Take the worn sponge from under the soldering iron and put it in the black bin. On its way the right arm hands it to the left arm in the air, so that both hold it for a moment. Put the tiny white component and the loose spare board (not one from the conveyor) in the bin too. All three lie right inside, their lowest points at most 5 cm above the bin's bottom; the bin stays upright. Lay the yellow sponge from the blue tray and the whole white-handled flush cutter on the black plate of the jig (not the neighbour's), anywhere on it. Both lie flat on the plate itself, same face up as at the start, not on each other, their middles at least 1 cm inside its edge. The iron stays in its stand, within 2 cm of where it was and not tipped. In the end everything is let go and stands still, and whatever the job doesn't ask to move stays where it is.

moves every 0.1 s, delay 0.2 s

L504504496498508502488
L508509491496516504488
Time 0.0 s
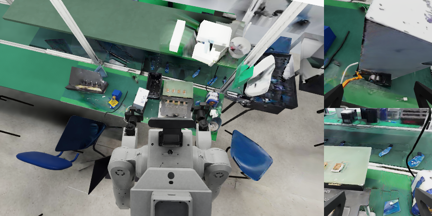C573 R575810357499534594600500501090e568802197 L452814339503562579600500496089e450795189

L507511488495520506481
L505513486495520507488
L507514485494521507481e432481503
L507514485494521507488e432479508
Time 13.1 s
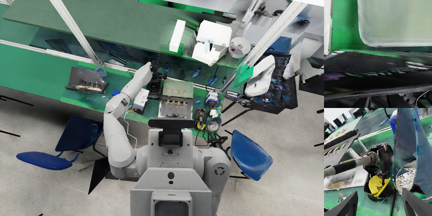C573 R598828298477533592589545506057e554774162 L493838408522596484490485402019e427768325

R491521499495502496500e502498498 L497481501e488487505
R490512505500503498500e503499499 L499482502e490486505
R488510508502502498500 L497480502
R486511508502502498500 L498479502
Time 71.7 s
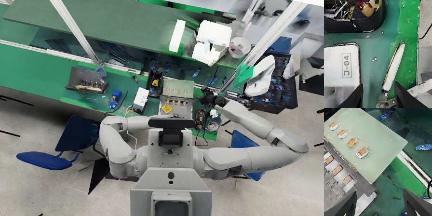C573 R574796365454569556577500564060e669724260 L550849316553585501483512402039e415786299

L500506487
hold
L501497507
L501497506
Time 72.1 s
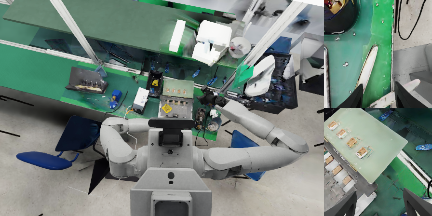C573 R574796365454569556577500564060e669724260 L550853307552585492479504402039e416787297

hold
hold
hold
R492509504498500498495
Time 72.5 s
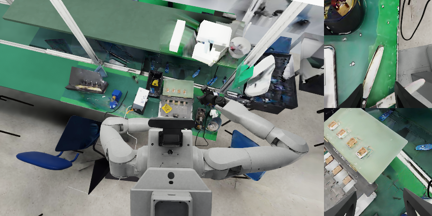C573 R574796365454569556577500564060e669725261 L551852309553585494480505402039e416787298

R485518507496500496495
R475523508494499495492
R475525510493499495492
R476525510494500495492
R478524510495500496492
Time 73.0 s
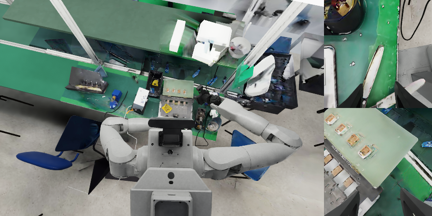C573 R567803367458575551577500564050e666730268 L551852309553585494480505402039e416787298

R484515506496499498492
R491514506498500499492
R495516505499500499492
R499514504499501498492
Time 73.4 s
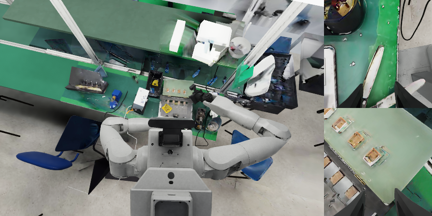C573 R559811370461580546576501565037e661738278 L551852309553585494480505402039e416787298

R497511503500500499492
R498511503500500500492
R499509501500500500492
R501508501500500500492
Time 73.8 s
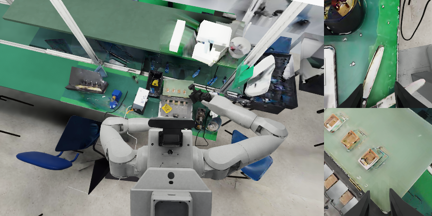C573 R559815372462580546577500564023e659740280 L551852309553585494480505402039e416787298

R501507502500500500493
R501508503500500499494
R501508502500500499495
R501507502500500500495
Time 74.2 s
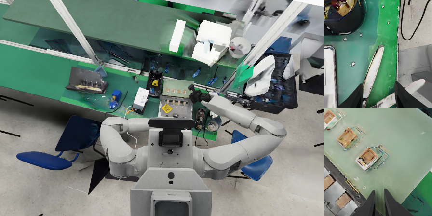C573 R559817373462580546577500564010e659741281 L551852309553585494480505402039e416787298

R502507503
R503508503
R503508503
R502506502
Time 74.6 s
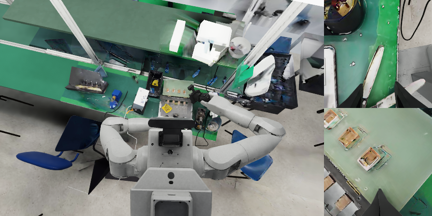C573 R558819373461580545576501564000e658742282 L551852309553585494480505402039e416787298

R502504501
R502502500
R502502500
R502502500
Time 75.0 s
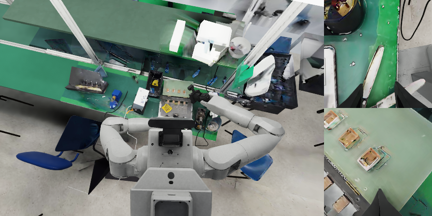C573 R558821374461580545577501564000e658742282 L551852309553585494480505402039e416787298

R502502500
R502502501
R502501501
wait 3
R501503500
R501505501
R500504501
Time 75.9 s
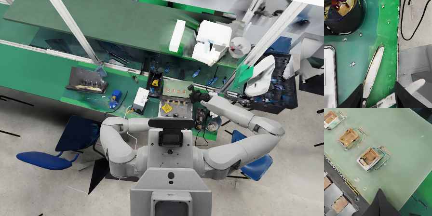C573 R559821374461580546577500564000e658742282 L551852309553585494480505402039e416787298

R499502500
hold
hold
R500492498
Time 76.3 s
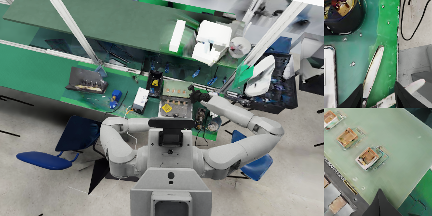C573 R559822374462580546577500564000e658743282 L551852309553585494480505402039e416787298

R501483496
R505477495
R508473495501500501500
R516471496503501502500
R522471494504501503500
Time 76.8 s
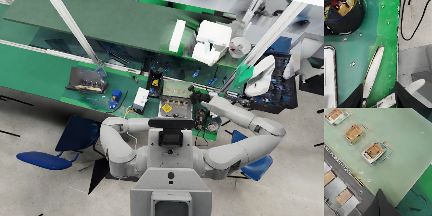C573 R560819371462581544577501564000e659741280 L551852309553585494480505402039e416787298

R525474491504500504500
R526474491504500503500
R525473492505501503500
R522473493505501503500
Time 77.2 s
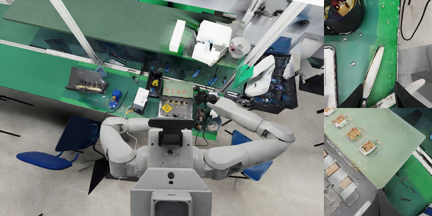C573 R567810368460578547577501564000e664734272 L551852309553585494480505402039e416787298

R514483496503500502500
R506492499
R499495502
R497495502
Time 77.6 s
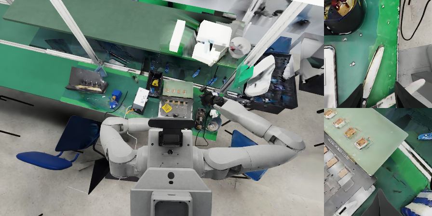C573 R575804365459575551577500563000e668727263 L551852309553585494480505402039e416787298

R497495501
R497495501
R498496501
R498498501
hold
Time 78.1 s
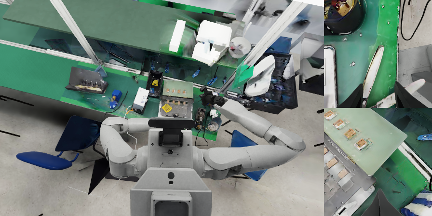C573 R575803366458575551577500563000e668727263 L551852309553585494480505402039e416787298

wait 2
L502500502
L505500504
L505500503
L506500503501500500500
L505501504
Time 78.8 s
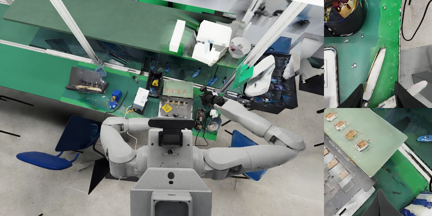C573 R575803366458575552577500564000e668727263 L552852309553585494480506402039e417787298

L504501504
L503504503
L501506502
L500506501
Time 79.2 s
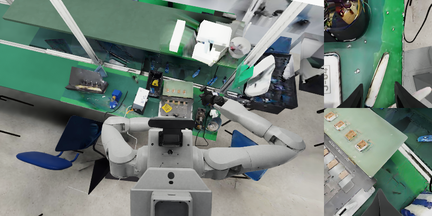C573 R575803366458575552577500564000e668727263 L554852310553585494480506402039e419788299

L500507500
L500508499
L500506500
L500505500
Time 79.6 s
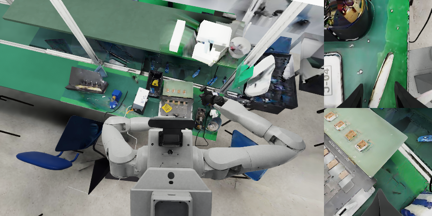C573 R575803366458575552577500564000e668727263 L554854312553585495480506402039e419788299

L500506498e501505493
L500507498e501506492
L500508495
L500506496500500500460
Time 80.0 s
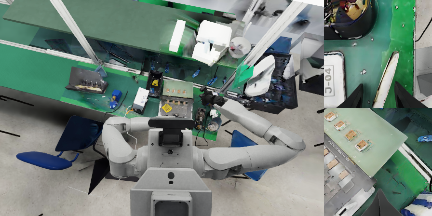C573 R575803366458575552577500564000e668727263 L554855313553585496480508402039e420789298

L500500500500500500460
L500500500500500500476
L499501500500500500487
L499502499500500500488
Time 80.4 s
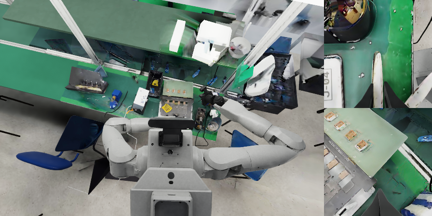C573 R575803366458575552577500564000e668727263 L555855312554584495480507402013e420789297

L499502499500500501488
L499494497499499501490
L499487494499497501490
L497477491500495501490
L498469488499494500490
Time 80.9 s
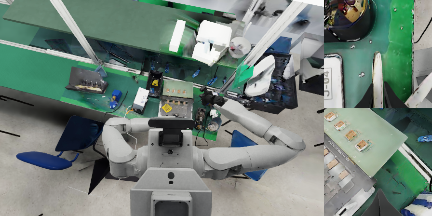C573 R575803366458575552577500564000e668727263 L555854312553584496481507402013e420790297

L497467486498495500490
L494469489499495500490
L494468494500497500490
L496466496
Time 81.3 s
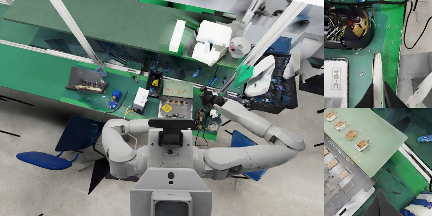C573 R575803366458575552577500564000e668727263 L556842309554584499488507401013e419790296

L494462501e493450564
L494453510e495444566
L493447515e496440564
L492446515e496439560
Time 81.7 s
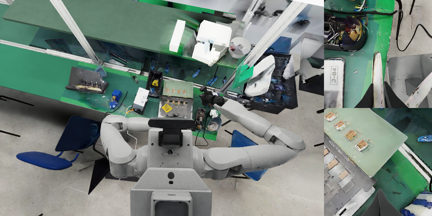C573 R575803366458575552577500564000e668727263 L555833305555584498489505401013e417784303

L491452523e495442552
L491457533501501502490e494444545
L491468545501502501490e494449538
L492479551e494455530
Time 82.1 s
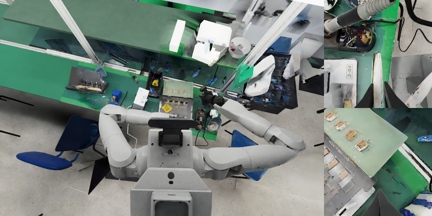C573 R575803366458575552577500564000e668727263 L554821308554584498489505401013e417770318

L493488552502502500490e495463522
L493496550
L494499541501501501490
L495501535
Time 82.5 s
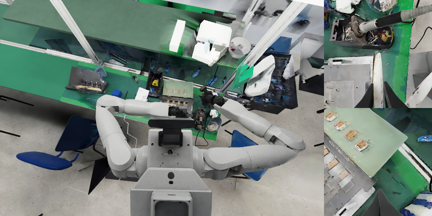C573 R575803366458575552577500564000e668727263 L553813326554584499486507401013e415755328

L495499537500502501490
L496497541e501493504
L496500540502501500490e501500501
L497505532
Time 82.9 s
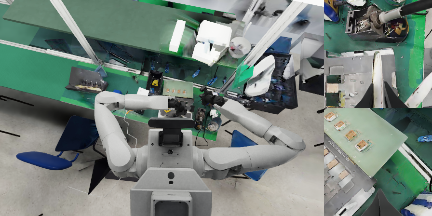C573 R575803366458575552577500564000e668727263 L550814339552585496483505402013e415749332

L496511515498501501490
L497513508
L501512507e502515494
L501510506e502518491
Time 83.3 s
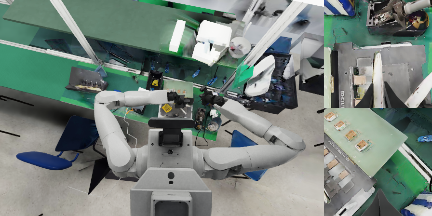C573 R575803366458575552577500564000e668727263 L548817350552586496483506402013e416749332

L500514500
L497517495
L500512496
L501509498e501513493
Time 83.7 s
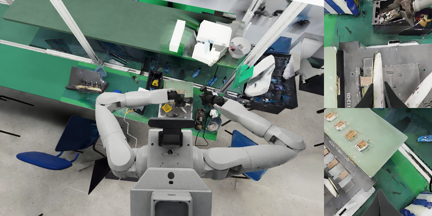C573 R575803366458575552577500564000e668727263 L549819353552585497483507402013e417753330

L501508500e501514492
L500511498
L498511496
L500506497
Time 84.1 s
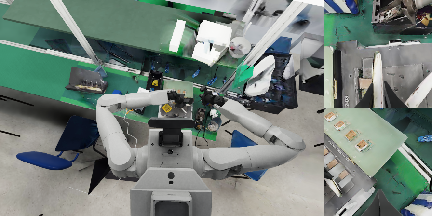C573 R575803366458575552577500564000e668727263 L550821354553585498483508402013e417756329

L501502497
hold
hold
hold
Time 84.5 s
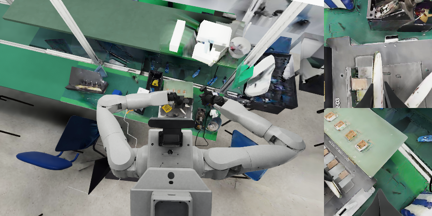C573 R575803366458575552577500564000e668727263 L549824352552585496482506402013e417757328

L500503498
L500506497
L500507498
L500508498
L500508498e500512492
L499508498e500513491
L499507496
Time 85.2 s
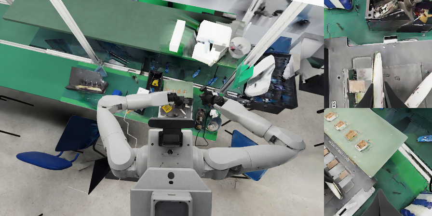C573 R575803366458575552577500564000e668727263 L549826352553585497482507402013e417759327

L498504498
L498501500500500500517
L498501500500500500517
L498502500500500500514
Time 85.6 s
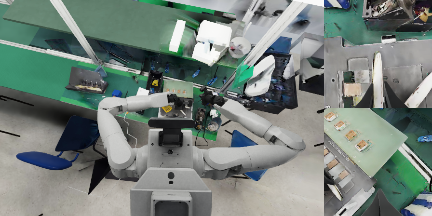C573 R575803366458575552577500564000e668727263 L550828351553585496482507402013e418762325

L498501500
hold
hold
hold
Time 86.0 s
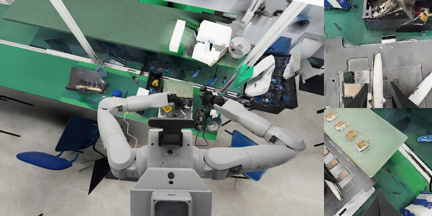C573 R575803366458575552577500564000e668727263 L550828351553585496482507402028e417761325

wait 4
L500487500
L501475500
L497466498
L493463498
L483471490
L478478484
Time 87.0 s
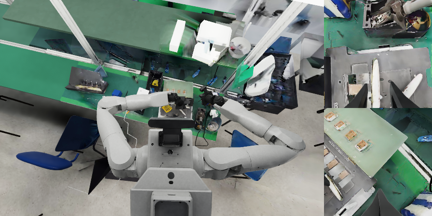C573 R575803366458575552577500564000e668727263 L551819349554584495481507402028e416759326

L475481480
L474483481
L474483481
L474482481
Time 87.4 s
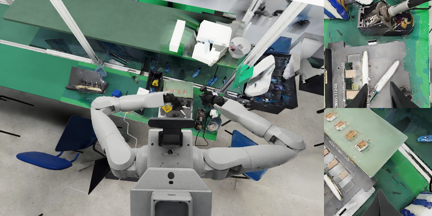C573 R575803366458575552577500564000e668727263 L542808341554584495480506402028e406755323

L476482481
L477483482e477482491
L485490491e486485497
L493494501
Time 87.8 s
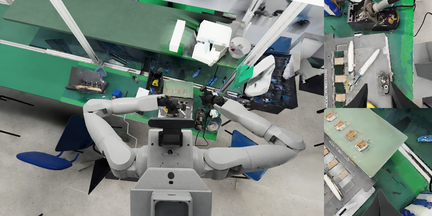C573 R575803366458575552577500564000e668727263 L534802334554584495481506402028e398752319

L498499504
L499501502
hold
hold
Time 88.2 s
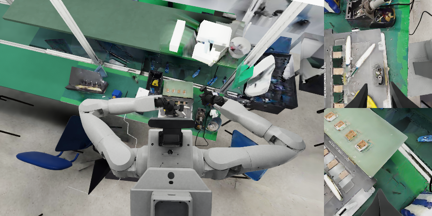C573 R575803366458575552577500564000e668727263 L531800333554584495481506402028e394748318

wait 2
R501500500500500500540
R500500500500500500540
R500500500500500500539
R500500500500500500519
R500500500500500500507
hold
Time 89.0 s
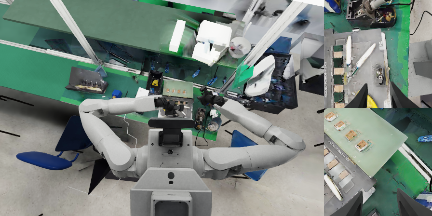C573 R575803366458575551577500564047e668727263 L531800333554584495482506402028e394748318

hold
hold
hold
hold
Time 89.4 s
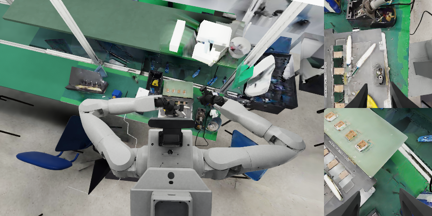C573 R575803366458575551577500564050e668727263 L531800333554584495482506402028e394748318

hold
hold
hold
hold
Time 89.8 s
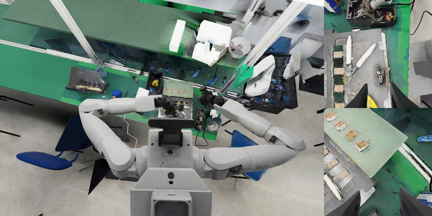C573 R575803366458575551577500564050e668727263 L531800333554584495482506402028e394748318

hold
hold
hold
hold
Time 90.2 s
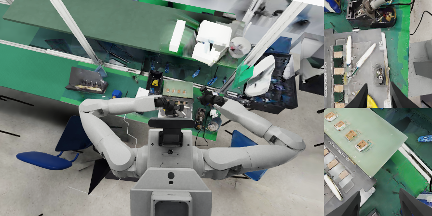C573 R575803366458575551577500564050e668727263 L531800333554584495482506402028e394748318

done
